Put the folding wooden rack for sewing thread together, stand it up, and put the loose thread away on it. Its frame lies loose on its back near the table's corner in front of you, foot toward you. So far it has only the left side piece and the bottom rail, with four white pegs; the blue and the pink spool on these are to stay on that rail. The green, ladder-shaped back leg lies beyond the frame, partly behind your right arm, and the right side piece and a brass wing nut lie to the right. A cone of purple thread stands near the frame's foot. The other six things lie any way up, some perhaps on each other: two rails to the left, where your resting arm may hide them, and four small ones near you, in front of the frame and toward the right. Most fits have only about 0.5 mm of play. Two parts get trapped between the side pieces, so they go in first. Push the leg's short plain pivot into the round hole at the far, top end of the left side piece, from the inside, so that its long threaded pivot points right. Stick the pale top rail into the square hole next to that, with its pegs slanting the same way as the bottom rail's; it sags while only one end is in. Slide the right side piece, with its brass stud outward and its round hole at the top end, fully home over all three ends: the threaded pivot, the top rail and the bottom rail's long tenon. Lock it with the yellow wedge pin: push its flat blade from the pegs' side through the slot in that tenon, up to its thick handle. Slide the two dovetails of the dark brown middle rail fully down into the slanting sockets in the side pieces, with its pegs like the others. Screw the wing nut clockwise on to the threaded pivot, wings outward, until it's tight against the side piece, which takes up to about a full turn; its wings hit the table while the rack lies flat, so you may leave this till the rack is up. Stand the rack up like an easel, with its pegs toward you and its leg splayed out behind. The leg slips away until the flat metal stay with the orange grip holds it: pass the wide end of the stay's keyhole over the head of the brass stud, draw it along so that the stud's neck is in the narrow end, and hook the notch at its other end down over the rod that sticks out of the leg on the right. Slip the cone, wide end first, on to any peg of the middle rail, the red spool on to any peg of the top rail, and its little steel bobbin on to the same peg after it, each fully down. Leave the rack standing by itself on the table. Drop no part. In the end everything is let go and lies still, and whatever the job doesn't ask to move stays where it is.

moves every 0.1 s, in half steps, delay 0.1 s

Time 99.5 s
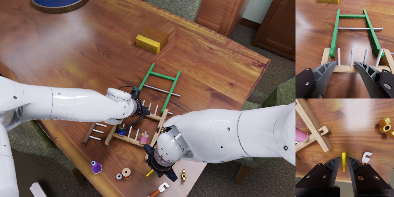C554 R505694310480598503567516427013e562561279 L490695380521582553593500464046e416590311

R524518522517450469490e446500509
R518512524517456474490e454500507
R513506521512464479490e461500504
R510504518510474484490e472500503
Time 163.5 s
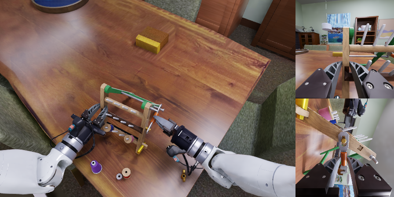C554 R505665350421493561491403477014e591606268 L459664363551496586586500449016e385598283

R504498507
R504498505
R504498505
R504498505
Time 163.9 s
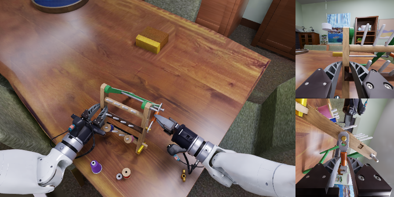C554 R506664351421493561491403477014e590606268 L459664363551496586586500449016e385598283

R504498507
R502498506
R501498504
R503498503
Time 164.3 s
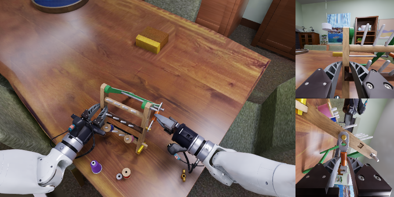C554 R506664352421493561491403477014e590606268 L459664363551496586586500449016e385598283

R503498503
R503498503
R503498503
R503498503
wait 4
R500502500497500503490
R501504502493500504490
R500506500491500505490
R498506501489498506490
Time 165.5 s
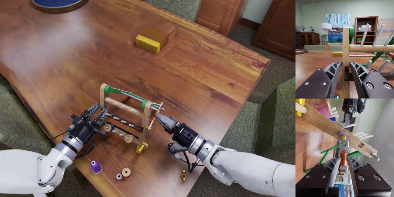C554 R507664352421493562493402480014e590606268 L459664363551496586586500449016e385598283

R498506501489498506490
R499506498489500506490
R499506498491500505490
R497506499491500505490
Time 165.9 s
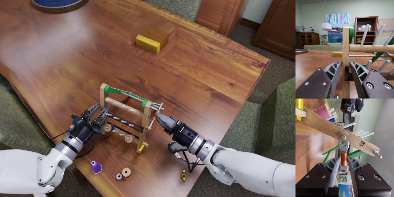C554 R507665352421495562496401487014e590606268 L459664363551496586586500449016e385598283

R497506499489500506490
R497506499489500506490
R497508497489498506490
R497508497489498506490
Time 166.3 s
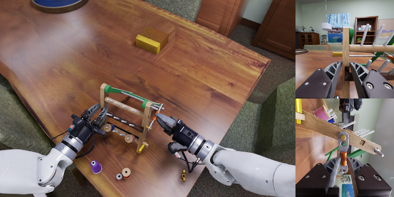C554 R507666353422496562500400493014e591606268 L459664363551496586586500449016e385598283

R499508498489500506490
R499506498491500505490
R499504496495500504490
R497504497
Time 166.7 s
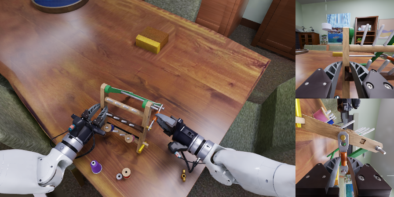C554 R507667353422497562503400499014e591606268 L459664363551496586586500449016e385598283

R497502497
R497502497
R497502497
R497502497
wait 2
R499502498500498500520
R499502498499498498520
R500502500499500498516
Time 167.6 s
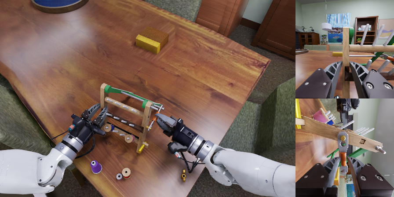C554 R507667352422497562504400500024e591606268 L459664363551496586586500449016e385598283

hold
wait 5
L501500502
L502502506
L502502506496500501490
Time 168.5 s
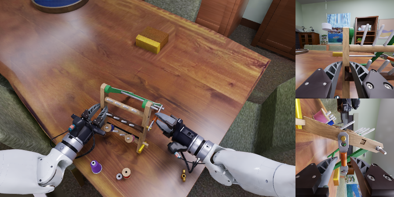C554 R507668352422498562503400500033e591606268 L459664363551496586586500449016e385598283

L504502505e491498486
hold
hold
hold
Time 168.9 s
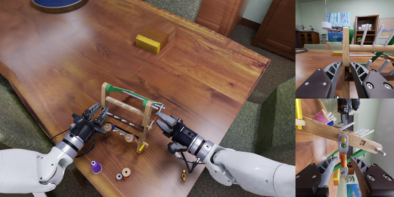C554 R507668352422498562503400500033e591606268 L459665364551498586586500449016e385598282

hold
hold
R510500491e506498494
R530500476e520494483
R532500471e523492480
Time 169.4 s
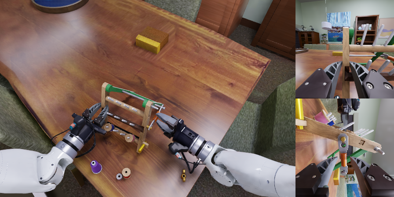C554 R508668351422498562503400500033e592606267 L459665364551498586586500449016e385598282

R518502484e511496490
R502498493
R497498497
hold
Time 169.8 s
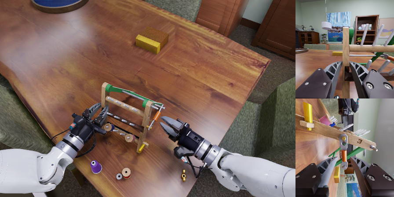C554 R512668349422498562503400501033e594604265 L459665364551498586586500449016e385598282

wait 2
R501504491505488490522
R503506484510478478522
R512506486514476470513
R512508484514474470500
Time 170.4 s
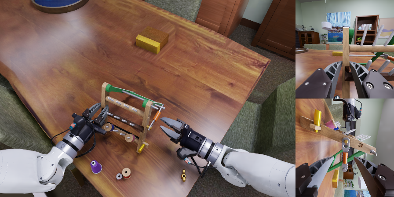C554 R512669346416503554493400496054e594602266 L459665364551498586586500449016e385598282

R512510484512474471500
R512508484512474473500
R513508481512474473500
R514510479512476473500
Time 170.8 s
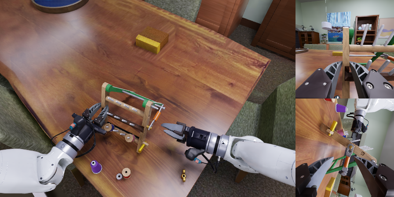C554 R514671341409517538475404484055e593595268 L459665364551498586586500449016e385598282

R514510479512476473500
R513510477512476473500
R509504489509484482500
R509504489508486485500
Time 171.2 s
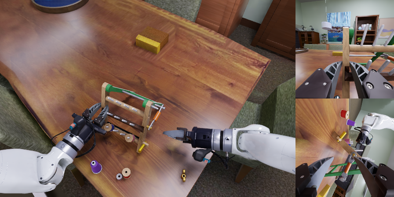C554 R516673336408532524462412471055e591589270 L459665364551498586586500449016e385598282

R510510480510480478500
R508506485507484483500
R508504485507484483500
R510510478510480478500
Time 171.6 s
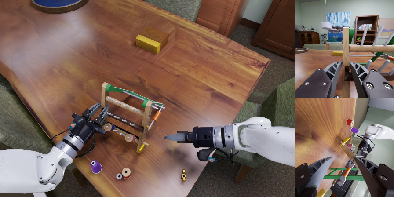C554 R518675333410542515456419462055e589584271 L459665364551498586586500449016e385598282

R508506487509484482500
R507506483507484483500
R512510477510480480500
R507506483509484482500
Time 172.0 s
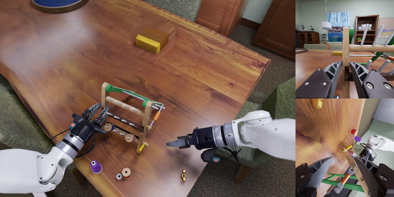C554 R520677329415552508451427453055e587579272 L459665364551498586586500449016e385598282

R509508482507486483500
R512510477508480479500
R509506482507484483500
R508506485509484482500
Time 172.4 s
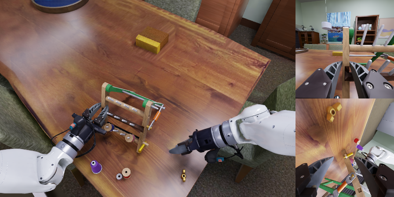C554 R522679325423564500448438441055e584573273 L459665364551498586586500449016e385598282

R512512477510480478500
R507506483507484483500
R509506482507482483500
R512510477510478478500
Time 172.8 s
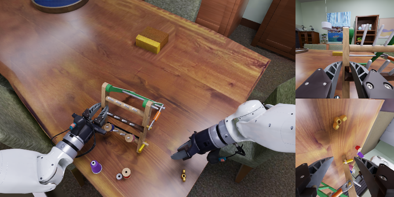C554 R525681321432573495449448431055e580567273 L459665364551498586586500449016e385598282

R507506483507484483500
R507506483507484483500
R512510479510480478500
R505504484507484483500
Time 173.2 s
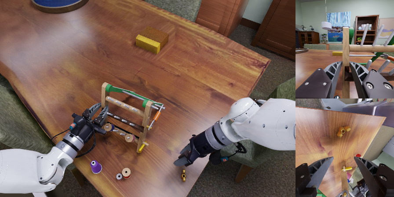C554 R527683317444582492452460422055e576562273 L459665364551498586586500449016e385598282

R506504485508484485500
R510508484508482480500
R507506483507484483500
R508504485507484483500
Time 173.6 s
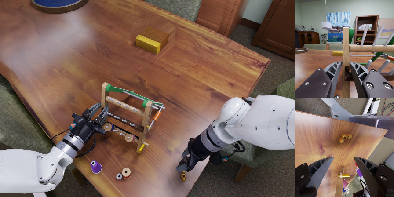C554 R528684314454589491457469415055e571557273 L459665364551498586586500449016e385598282

R508506487507484483500
R506504487508484485500
R503504489505488488500
R501502491505490488500
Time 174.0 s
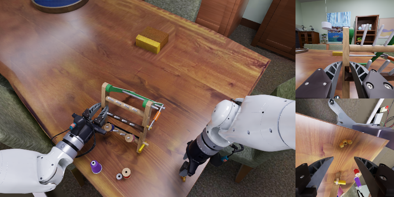C554 R530686311467594491464479409055e565552273 L459665364551498586586500449016e385598282

R503502491506488487500
R501502491506488487500
R501502491505488488500
R500502494503490491500
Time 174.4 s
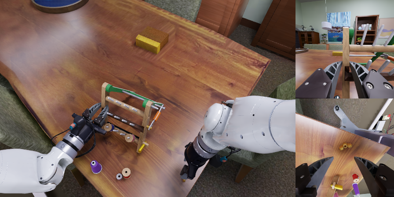C554 R531686310475597493469485406055e561550272 L459665364551498586586500449016e385598282

R501502496504492492500
R501502496505490490500
R500502494503490491500
R500500494504492492500
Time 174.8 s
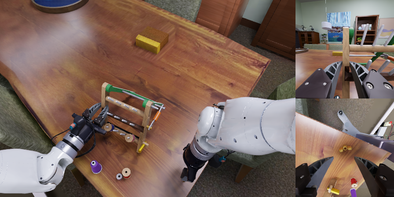C554 R532687308483598494475490404055e557548272 L459665364551498586586500449016e385598282

R501502496504492492500
R501502496504492492500
R499500496502492493500
R501500496504492492500
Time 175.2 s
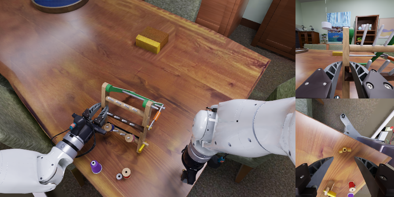C554 R533688307488599496479493403055e554547272 L459665364551498586586500449016e385598282

R501502496504492492500
R500502494503490491500
R501500496505490490500
R499500496505490490500
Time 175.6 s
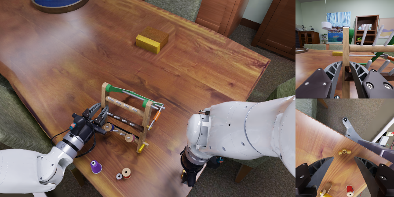C554 R533688307494600497484496401055e551546271 L459665364551498586586500449016e385598282

R501502496503490491500
R499502496503494495500
R497500499
Re511502501
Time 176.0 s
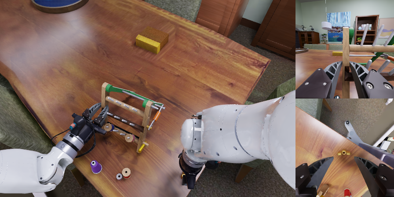C554 R534688306500600500489500401055e547545271 L459665364551498586586500449016e385598282

Re511502501
hold
hold
hold
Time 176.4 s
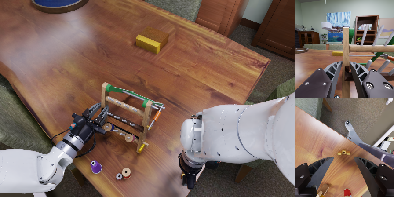C554 R534688306500600500489500401055e548545271 L459665364551498586586500449016e385598282

R500520500e500516513
R500558500499496498500e498544532
R501568497e495552537
R502540493e497530522
R504512499
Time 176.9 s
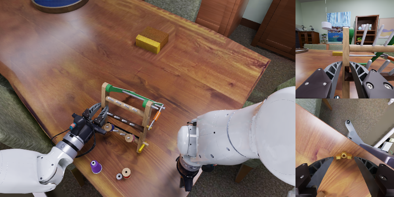C554 R533697306500600500491500400055e548551276 L459665364551498586586500449016e385598282

R503502501
hold
hold
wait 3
R503500501500500500460
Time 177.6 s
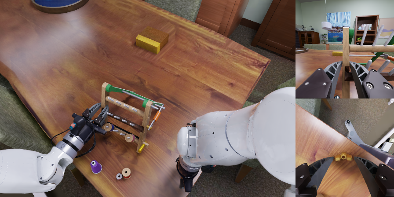C554 R533698306500600500491500400055e547552276 L459665364551498586586500449016e385598282

R503500501500500500460
R502500499500500500460
R500500500500500500460
R500500500500500500460
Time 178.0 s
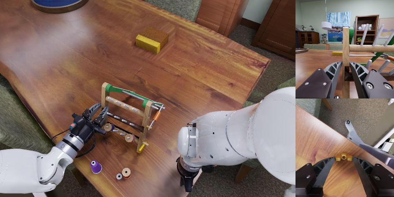C554 R533698306501600500491500400043e548552276 L459665364551498586586500449016e385598282

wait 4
R500470500
R500440500
R497422505
R497422505
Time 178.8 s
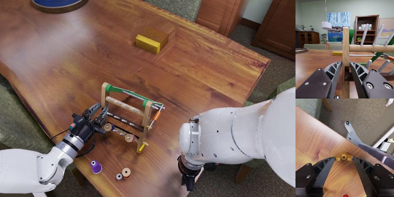C554 R534691305501600499491499400043e549547272 L459665364551498586586500449016e385598282

R492438513513496513490e536456457
R487456523523492524490e558466458
R486464521524492528490
R492464520523492526490
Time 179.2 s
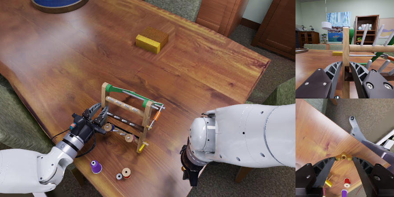C554 R531680309489599509496509401043e555539264 L459665364551498586586500449016e385598282

R492462520523492526490
R492464521524492528490
R490464522524494528490
R492464521521494527490
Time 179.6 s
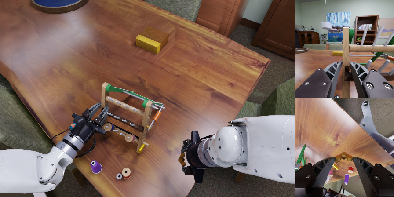C554 R529672313469592525499526403043e567537257 L459665364551498586586500449016e385598282

R490464522522492529490
R493464523524494528490
R492468520523494526490
R490466520524492528490
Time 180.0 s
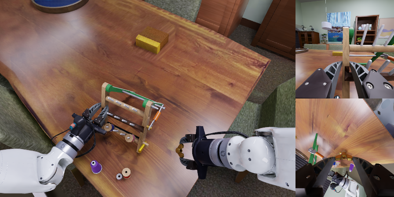C554 R527665318450578537499542409043e578539253 L459665364551498586586500449016e385598282

R490466522522492529490
R495468523522494529490
R493466523524494528490
R493466523522494529490
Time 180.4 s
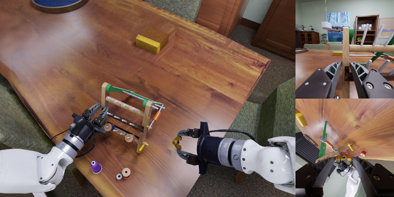C554 R524658322435562544496555416043e587545251 L459665364551498586586500449016e385598282

R491466524522494529490
R492464526524492528490
R489464525524492528490
R490464526524494528490
